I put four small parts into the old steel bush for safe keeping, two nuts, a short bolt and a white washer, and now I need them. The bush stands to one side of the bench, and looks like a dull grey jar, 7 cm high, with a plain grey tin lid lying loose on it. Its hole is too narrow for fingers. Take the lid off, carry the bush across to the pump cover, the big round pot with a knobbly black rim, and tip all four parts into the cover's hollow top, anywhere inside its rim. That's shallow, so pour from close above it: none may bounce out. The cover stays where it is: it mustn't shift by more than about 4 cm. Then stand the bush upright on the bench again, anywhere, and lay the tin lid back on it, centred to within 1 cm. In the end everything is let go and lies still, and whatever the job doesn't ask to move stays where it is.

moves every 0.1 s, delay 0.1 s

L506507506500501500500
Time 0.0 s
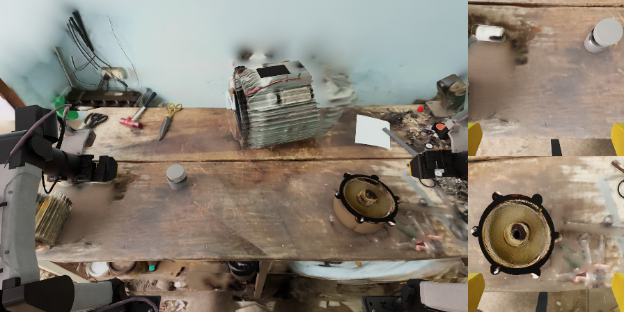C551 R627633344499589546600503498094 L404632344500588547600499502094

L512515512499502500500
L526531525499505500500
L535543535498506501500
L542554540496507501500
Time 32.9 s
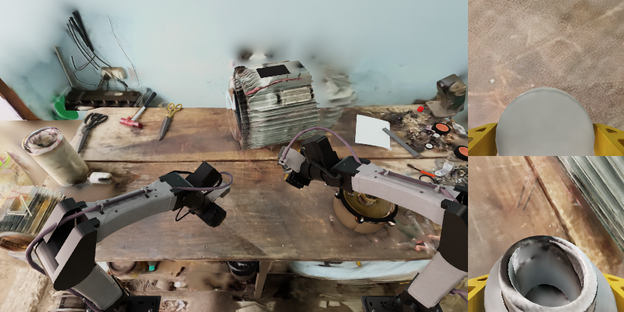C551 R544671377466568565549454574067 L479686343523594526575500434065

R433526483496495548490 L514476493505506496490
R434538483494494546490 L511480497504505496490
R440553482491492540490 L509482500504504496490
R445559481491491536490 L508482500504504496490
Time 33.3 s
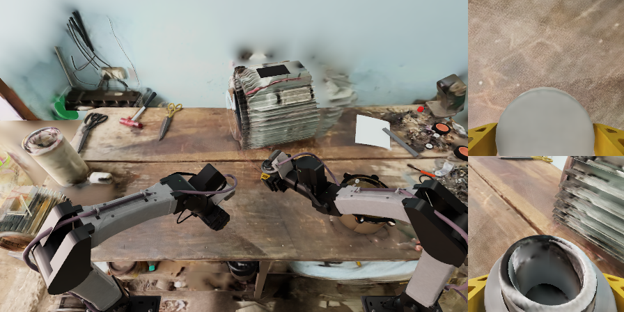C551 R526674378441534574570475567067 L482683340525593526572500431065

R457556482491491526490 L508482501504503496490
R467550483491491517490 L508483500504503496490
R478536487493491511490 L507485500504503496490
R483521492496492509490 L504490500502502498490
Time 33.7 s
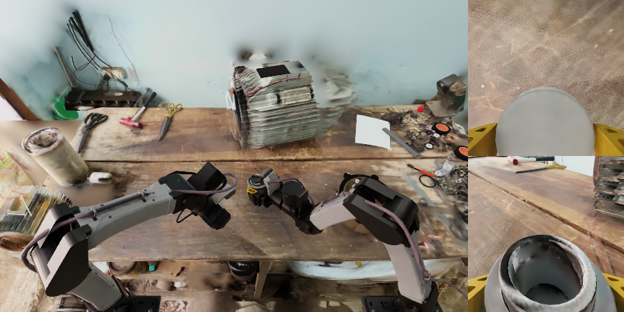C551 R516696375435525572573495568067 L483680340527592528571500429065

R484507494499492508490 L502496500
R484503494499491507490
R484503492499491506490 L500502499
R485503492499491505490 L500502499
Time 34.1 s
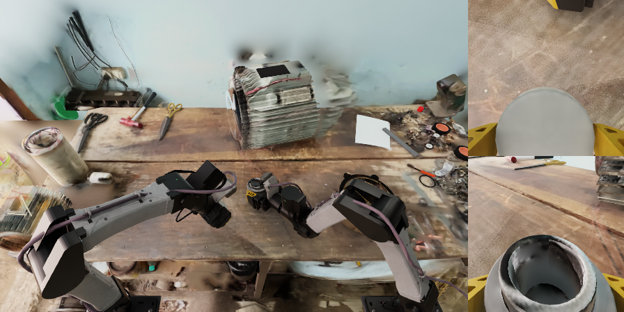C551 R515697376435522573574497567067 L484678341529591529570500429065

R485503492498490505490 L500502499
R485502491498490504490 L500502499
R485503491498490504490 L500502499
R485503491498490504490 L500502499
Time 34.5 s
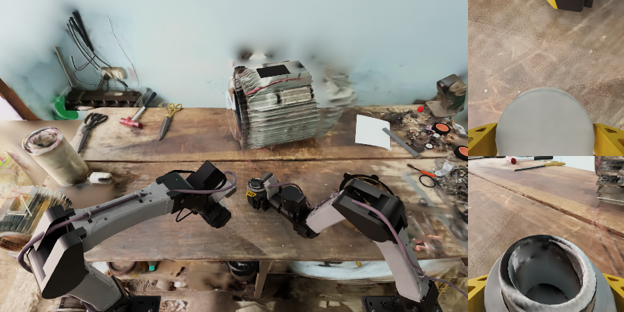C551 R515697376435522573574497567067 L484679341529591529570500429065

R486502491499491504490 L500502499
R488502491498491503490
R490502491498492501490
R492502492499493501490
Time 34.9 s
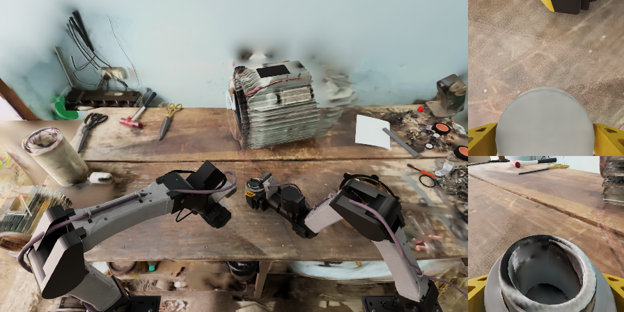C551 R513697375431520570571500570067 L484679341529591529570500429065

R494501494499495500490
R497501496
R499501498
hold
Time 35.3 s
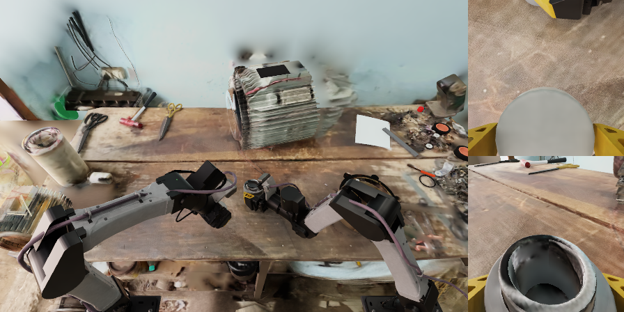C551 R512697374429520567569501573067 L484679341529591528570500429065

hold
hold
R501501499500500500528
R501501499500500500528
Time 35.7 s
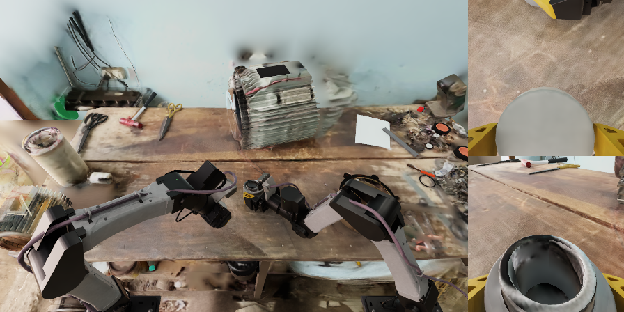C551 R512697374428520567568501573070 L484679341529591528570500429065

R508500493500501499524
R516501487
R530496474 L504501503
R540489464 L508501507
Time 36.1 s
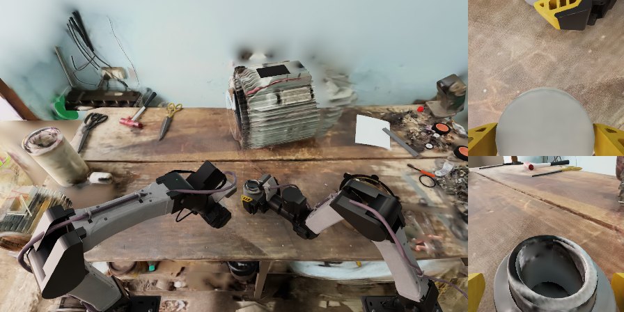C551 R513697372427519566567501574093 L484679340529591528570500429065

R544477461 L522500520
R544472462 L534497532
R536477471 L543496541
R527485479 L544497542
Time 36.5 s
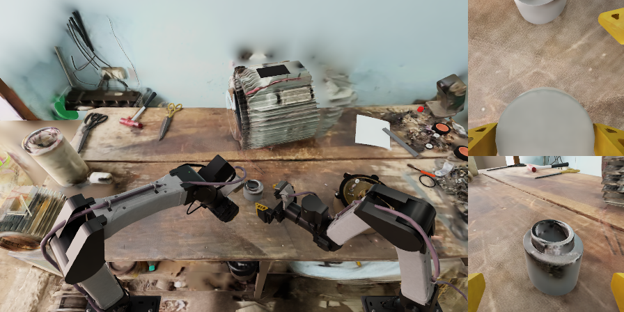C551 R525688360427518566567501574093 L491680347528592527570500429065

R518499487 L535497534
R514508492498502497500 L526497526
R511511494497502497500 L514496514
R510510495498502497500 L508495508
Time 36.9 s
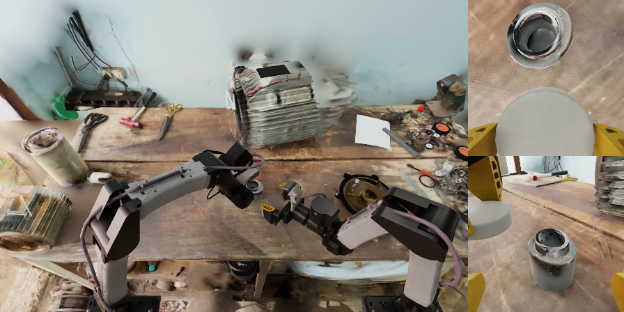C551 R528683357427516566567501574093 L502680357528592527570500428065

R510510496498502497500 L503497504
R510510496498502497500 L502497504
R508506497499502498500 L502498504
R505502499 L503498503
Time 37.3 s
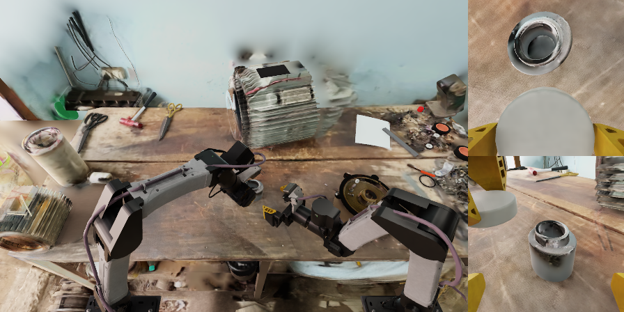C551 R529686356427519566567501574093 L502680358528592528570500428065

R504500501 L502498503
R502499501 L501500502
hold
hold
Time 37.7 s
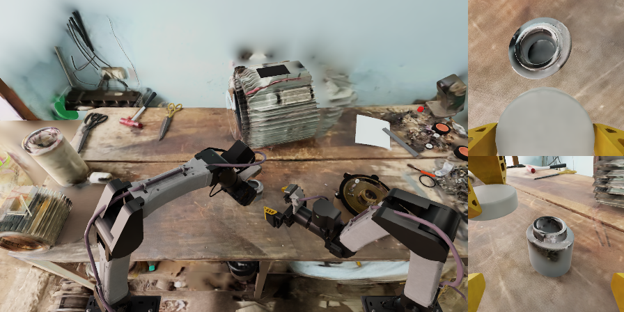C551 R530686356428520566568501573093 L503679359528592528570500428065

hold
hold
hold
L504501505
L508502510
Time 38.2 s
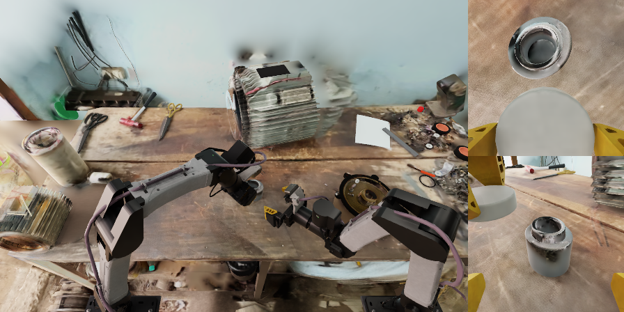C551 R530686356428519567568501573093 L504679359529592528570500428065

L517505520
L523508527
L525510529
L521511527
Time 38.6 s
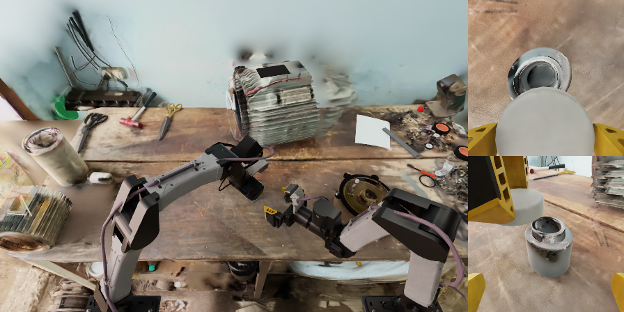C551 R530686356428519567568501573093 L510681366529592528570500428065

L512511519
L505511512
L499509506
L498507505
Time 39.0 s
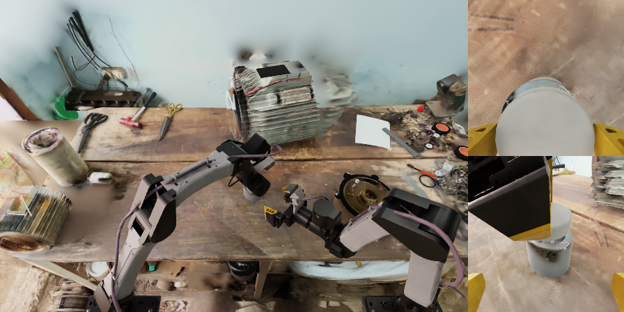C551 R530686356428519567568501573093 L515685370528592527570500428065

L497505504
L495506503
L494507502
L494507502
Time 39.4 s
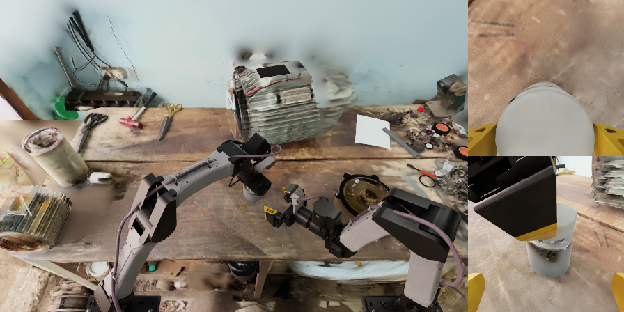C551 R530686356428519567568501573093 L516685371529591528570500428065

L494507502
L495507502
L495507501
L496506499
L498505499
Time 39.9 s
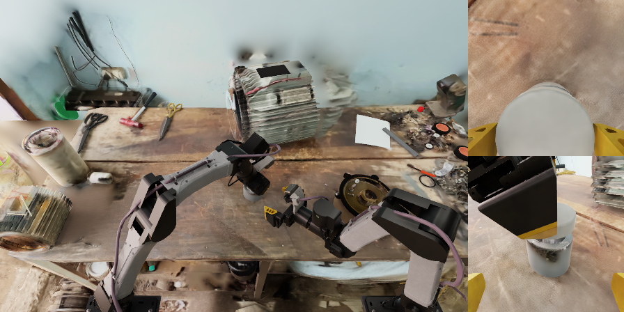C551 R530686356428519567568501573093 L515686372529592528570500429065

L499503499
L499503499
L499503499
L499503499
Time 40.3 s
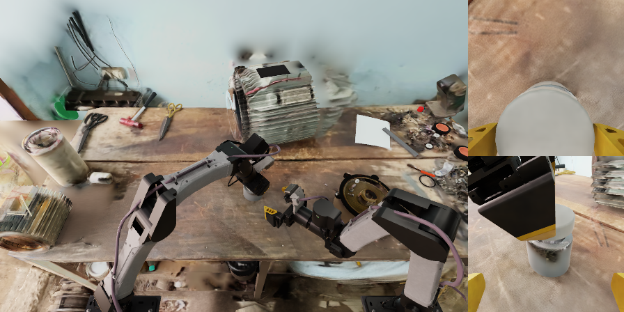C551 R530686356428519567568501573093 L515686372529592528570500428065

L499502499
L499502499
L499502499
L499502499
L499502499
L499502499
L499502499500500500530
L499501499500500500530
L495491496500500500524
L496474496
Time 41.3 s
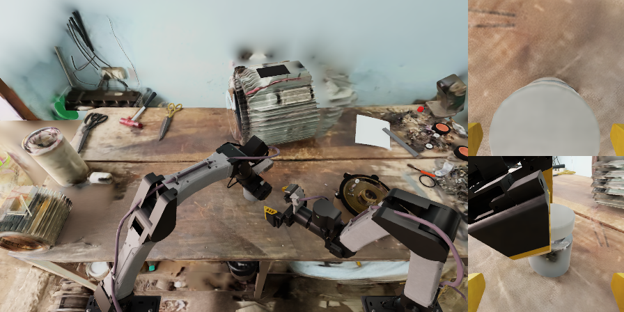C551 R530686356428519567568501573093 L514688371528592527570500428093

L491458491
L488440489503500497500
L491434492505500495500
L497435497507500493500
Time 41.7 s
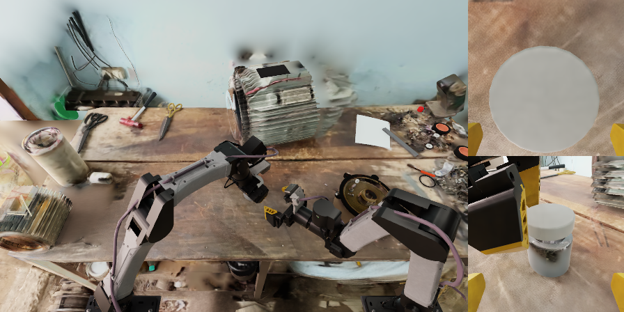C551 R530686356428519567568501573093 L509686367523595522570500428093

L502448502507500492500
L503460504506500493500
L503466504506500494500
L503466504506500494500
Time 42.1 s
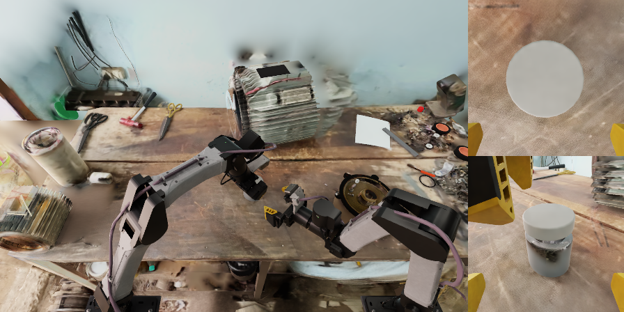C551 R530686356428519567568501573093 L508679366524594523570500428093

L504466503506500494500
L504466503506500494500
L504469503505500495500
L502477502504500496500
L501491501
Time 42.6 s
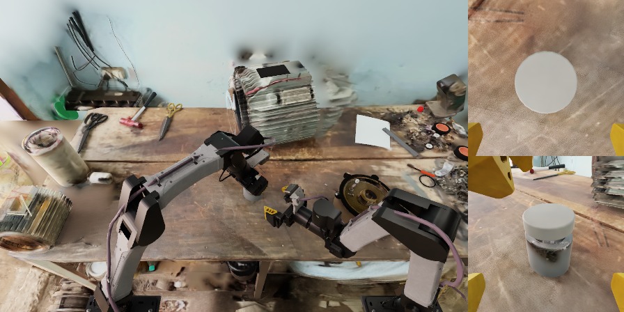C551 R530686356428519567568501573093 L509671367529592528570500428093

hold
L500506500
L500507500
L500506500
L500507500
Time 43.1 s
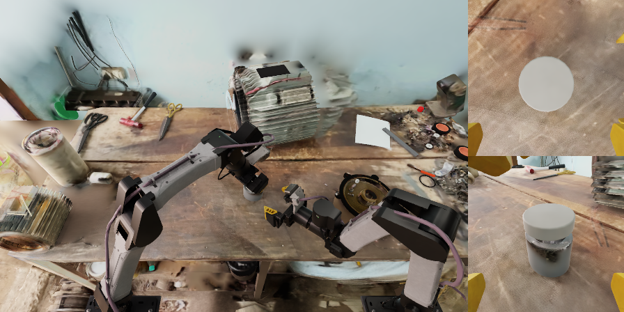C551 R530686356428519567568501573093 L509669367530591529570500428093

L500507500
L499507500
L499507499
L499507499
L499506500
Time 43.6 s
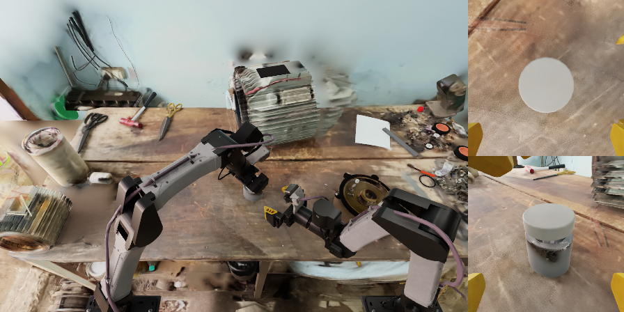C551 R530686356428519567568501573093 L509670367530591529570500428093

L500504500
L500503500
L500503500
L500503500
L500503500
L500503500
L500503500
L500503500
L500502500
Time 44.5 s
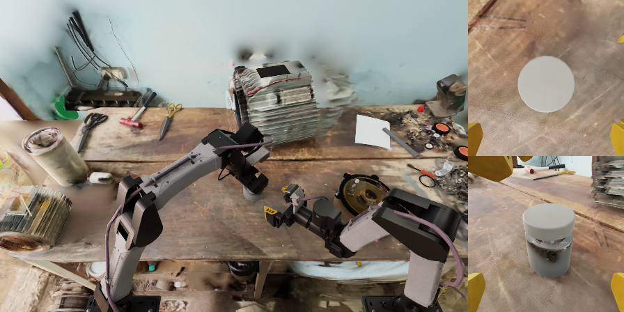C551 R530686356428519567568501573093 L509670367529591528570500428093

hold
hold
hold
hold
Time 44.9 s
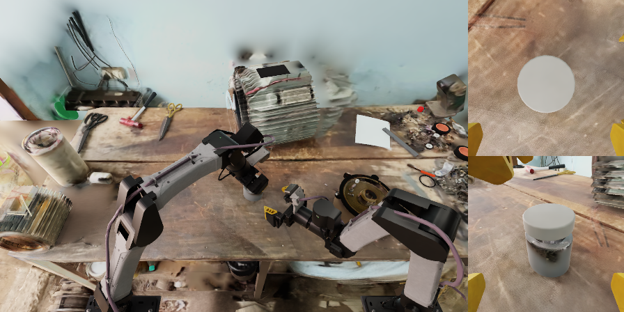C551 R530686356428519567568501573093 L509671367529591528570500428093

hold
hold
hold
hold
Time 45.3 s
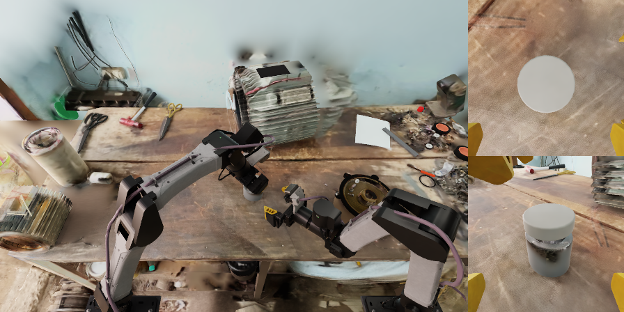C551 R530686356428519567568501573093 L509671367529591528570500428093

hold
hold
hold
hold
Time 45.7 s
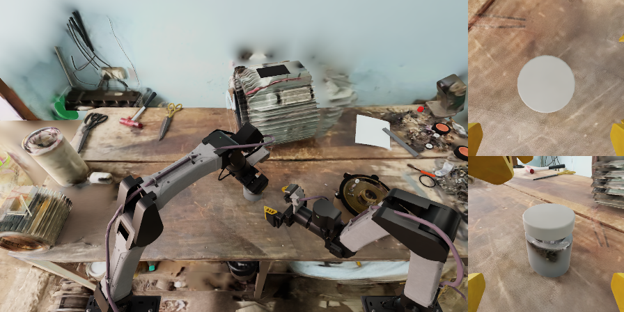C551 R530686356428519567568501573093 L509671367529591528570500428093

hold
hold
hold
hold
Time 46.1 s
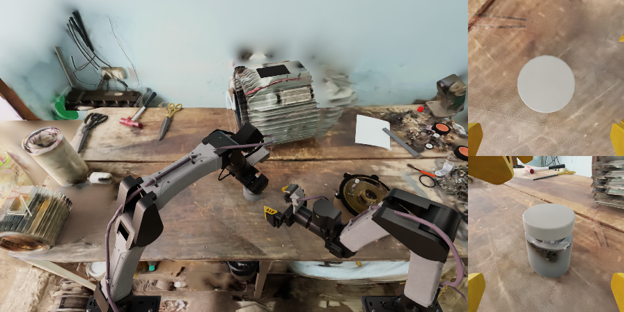C551 R530686356428519567568501573093 L509671367529591528570500428093

done
